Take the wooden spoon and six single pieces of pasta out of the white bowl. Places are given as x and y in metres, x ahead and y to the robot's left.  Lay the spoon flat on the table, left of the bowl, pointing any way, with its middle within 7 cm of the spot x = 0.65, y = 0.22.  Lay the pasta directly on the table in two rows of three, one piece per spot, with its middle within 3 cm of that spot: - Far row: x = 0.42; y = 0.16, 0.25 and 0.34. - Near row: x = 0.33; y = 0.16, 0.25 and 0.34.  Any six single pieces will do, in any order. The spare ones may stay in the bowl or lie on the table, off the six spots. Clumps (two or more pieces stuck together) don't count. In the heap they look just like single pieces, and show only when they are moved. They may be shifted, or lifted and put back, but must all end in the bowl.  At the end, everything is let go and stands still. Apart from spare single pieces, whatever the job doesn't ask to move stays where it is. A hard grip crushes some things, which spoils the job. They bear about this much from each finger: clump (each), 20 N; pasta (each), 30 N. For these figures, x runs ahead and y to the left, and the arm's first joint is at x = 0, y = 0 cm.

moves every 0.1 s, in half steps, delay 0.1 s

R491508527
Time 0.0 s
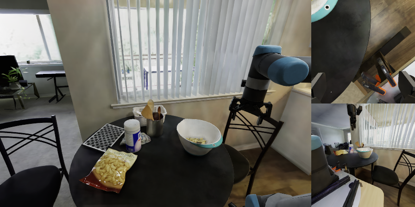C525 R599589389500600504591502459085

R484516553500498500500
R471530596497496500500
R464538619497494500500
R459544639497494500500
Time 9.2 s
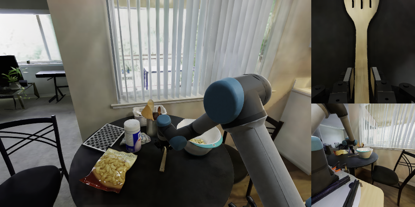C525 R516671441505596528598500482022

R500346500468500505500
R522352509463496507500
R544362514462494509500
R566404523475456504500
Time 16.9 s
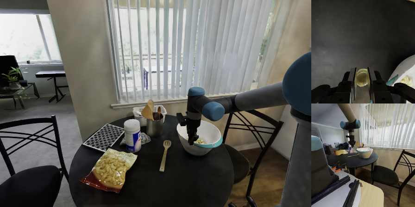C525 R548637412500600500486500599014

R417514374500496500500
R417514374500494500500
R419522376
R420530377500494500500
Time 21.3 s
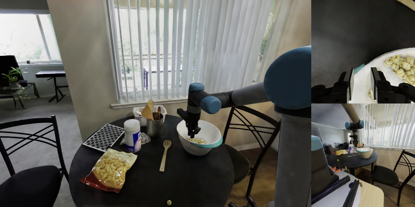C525 R554635433500600501467499594022

R576522627490494496500
R574554617481494494500
R557606577468496487500
R544634546460496485500
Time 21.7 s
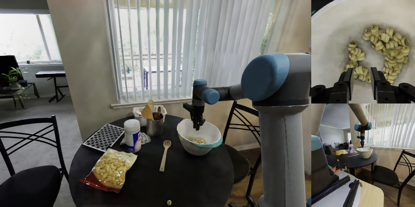C525 R567640455503600492464508593022

R529652513457498482500
R524648503458498483500
R515616495468500487500
R510584493477498492500
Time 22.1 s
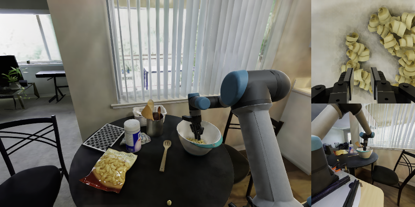C525 R572663459512595470465533588022

R503540494490500496500
R501518499
hold
hold
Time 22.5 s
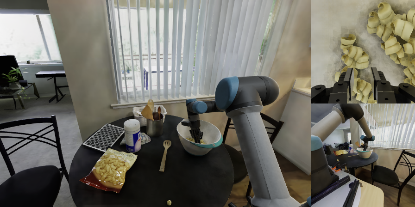C525 R574673458516591461466542584022

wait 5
R505522491
R509542484
R509546481
R508536486
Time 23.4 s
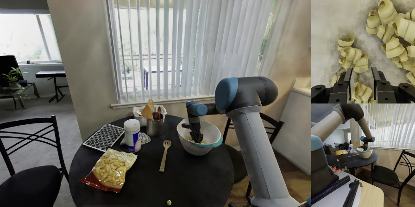C525 R574678456516591461466542584022

R505520491
R504510496
R503502497
R503502497
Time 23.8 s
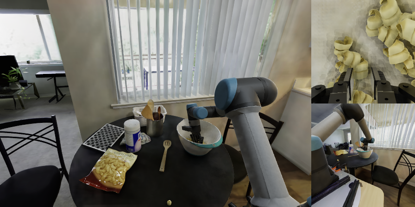C525 R575681455516591461466542584022

hold
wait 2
R500500500500498500494
R500500500500498500494
R500500500500498500494
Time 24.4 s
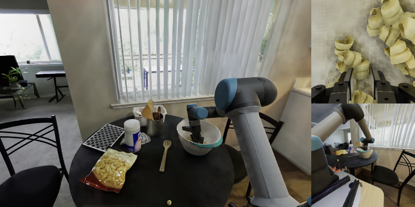C525 R575682455516591461466542584019

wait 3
R503492503
R509484505
R507462504506500503500
R502446504513500507500
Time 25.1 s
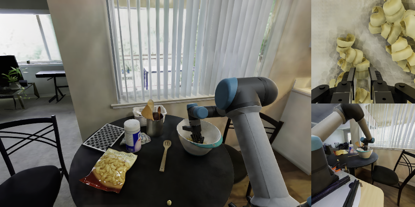C525 R576680455516591461465542584016

R497414500532500513500
R497394497546500518500
R498396496546500518500
R499414499537500516500
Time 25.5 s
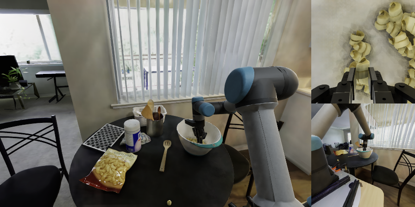C525 R576668454510597476463526589016

R500454500519500509500
R500478500507502504500
R500496503
R500496503
